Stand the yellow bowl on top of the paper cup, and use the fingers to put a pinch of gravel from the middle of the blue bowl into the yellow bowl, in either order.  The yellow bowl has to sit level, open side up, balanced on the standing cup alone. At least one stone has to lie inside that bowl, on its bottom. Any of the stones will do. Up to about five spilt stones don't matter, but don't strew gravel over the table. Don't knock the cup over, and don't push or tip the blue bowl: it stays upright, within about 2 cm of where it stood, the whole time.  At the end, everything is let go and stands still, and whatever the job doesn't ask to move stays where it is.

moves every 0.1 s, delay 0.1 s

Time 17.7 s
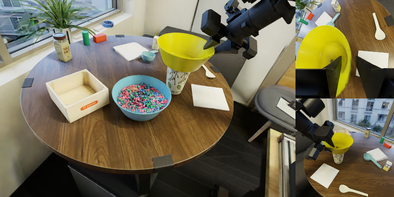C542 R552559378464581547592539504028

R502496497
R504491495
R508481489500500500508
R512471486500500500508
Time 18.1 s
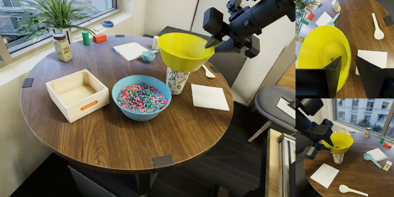C542 R553557376464581547592539504030

R511469486500500500523
R509472488500500501517
R508476490500500500522
R507478491500500500511
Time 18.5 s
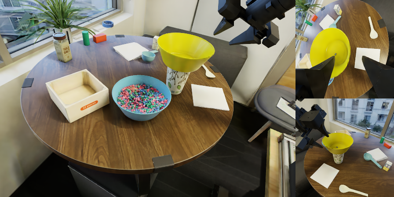C542 R557545371463580547592539504059

R506481493500500500516
R505483494500500500506
R503488495500500500508
R502492497
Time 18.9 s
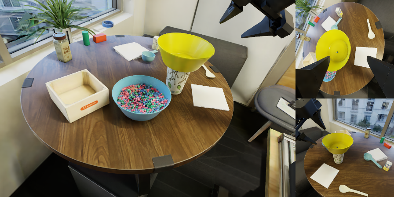C542 R559539369464581547592539504078

R501496499
hold
hold
hold
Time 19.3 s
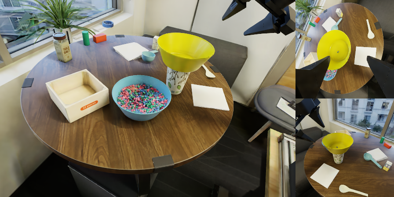C542 R560536368464580547592539504078

hold
hold
hold
hold
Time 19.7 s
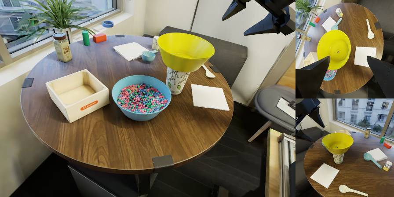C542 R560537368464581547592539504078

hold
hold
hold
hold
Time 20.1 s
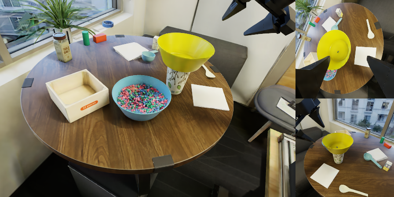C542 R560537368464581547592539504078

hold
hold
hold
hold
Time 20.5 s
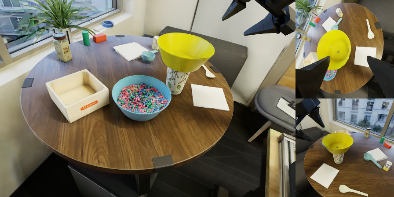C542 R560537368464581547592539504078

done
